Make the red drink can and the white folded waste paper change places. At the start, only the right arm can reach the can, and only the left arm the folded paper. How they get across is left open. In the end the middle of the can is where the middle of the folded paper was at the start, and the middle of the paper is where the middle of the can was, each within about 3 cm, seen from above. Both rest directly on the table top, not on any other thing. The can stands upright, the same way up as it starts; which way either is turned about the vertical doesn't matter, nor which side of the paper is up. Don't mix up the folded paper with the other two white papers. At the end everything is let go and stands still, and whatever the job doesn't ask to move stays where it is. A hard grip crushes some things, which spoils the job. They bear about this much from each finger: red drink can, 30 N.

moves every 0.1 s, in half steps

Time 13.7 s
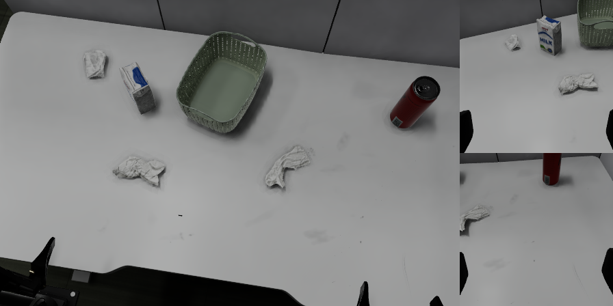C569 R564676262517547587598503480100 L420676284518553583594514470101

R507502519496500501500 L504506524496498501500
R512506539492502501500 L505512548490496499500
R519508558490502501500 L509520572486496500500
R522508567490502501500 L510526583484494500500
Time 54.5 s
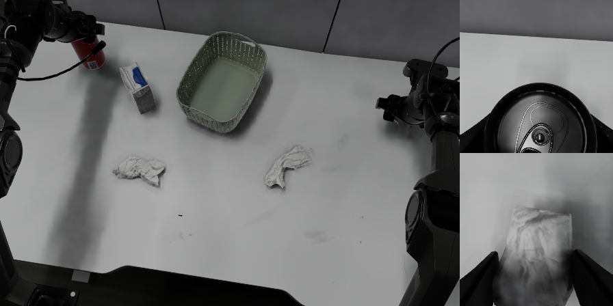C569 R596726360507596527596501473053 L422703396502589545600501492056

R514524510504506499500 L490524514
R511522506 L491526509
R509522505 L493526507
R506526501 L493530505
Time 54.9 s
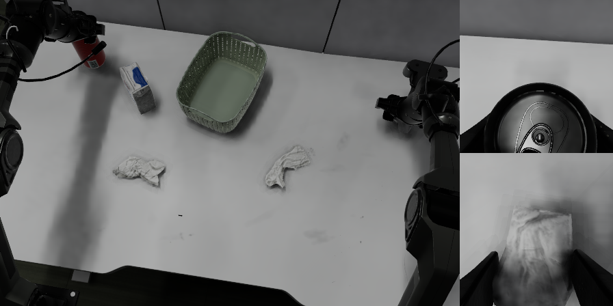C569 R597728361508595529596501472053 L422704397503589546600501492056

R506530499 L492534503
R506532497 L492538501
R505530495 L492536501
R505526495 L494530501
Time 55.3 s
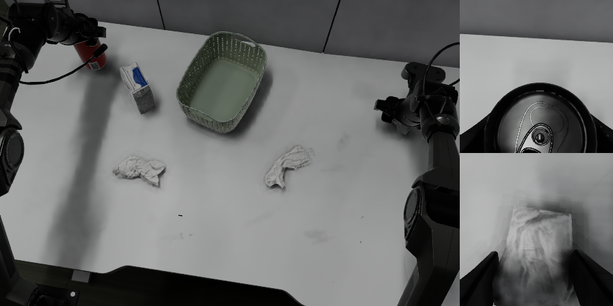C569 R597731362508595530596501472053 L422706397503589546600501492056

R505520495 L494524501
R503516495498504500520 L494520499500498498520
R505514495498504500520 L494520499500496498520
R505514495498504500512 L494520499498498498512
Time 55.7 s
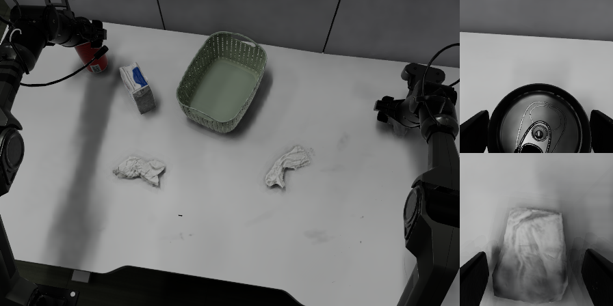C569 R597732362508595529596500471070 L421708397503589546600501493074

R503512495 L494512501
R501508496 L494508501
R502504498 L498504500
hold
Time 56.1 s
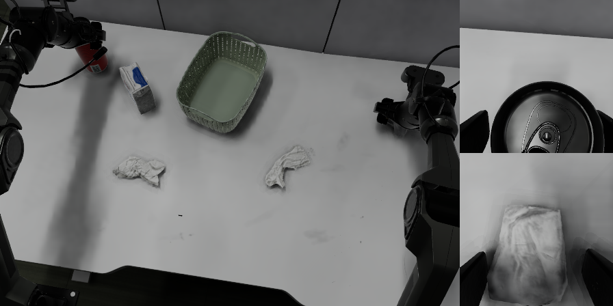C569 R597733361508595528595500470070 L421709397503589546600500493075

hold
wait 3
R500480500500500500514 L500478500500500500513
R500462498500500500514 L500458498500500500513
R497438492500500500507 L499424492500500500507
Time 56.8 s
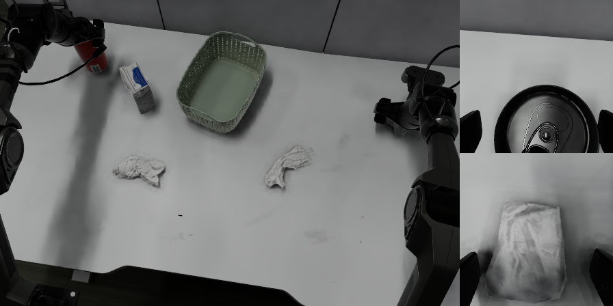C569 R597732360508596527595500470082 L421707397503589545600500493087

R497414490 L498396486
R496402488 L498380474
R496402486 L498378462
R496418486 L498406462
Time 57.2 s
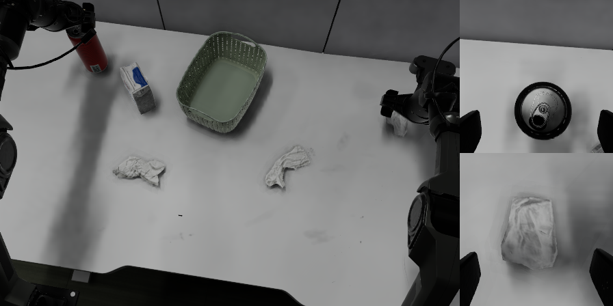C569 R597719358508596528595500470082 L420690394503589546600500493087

R496432486 L497432466
R497456490 L497462478
R497472494 L498480488
R498480498 L499488492
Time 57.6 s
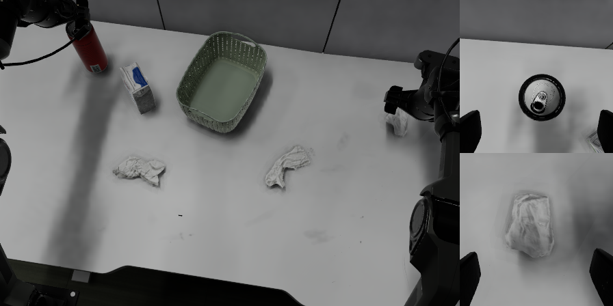C569 R596714357508596528595500470082 L420684391503589546600500493087

R498484498 L499490494
R498484498 L499488494
R500486500 L499488494
R500490502 L499490496
